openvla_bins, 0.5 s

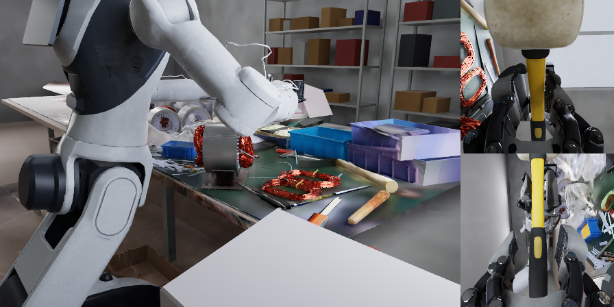R 100 -199 1298, -11 -24 97, 1 97 24, 52. L 129 -219 1385, 87 12 -49, 0 -97 -24, 22. Camera 396, 0 -97 -24

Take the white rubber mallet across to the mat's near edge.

127 126 137 128 125 129 112 128 128 128 128 128 128 0
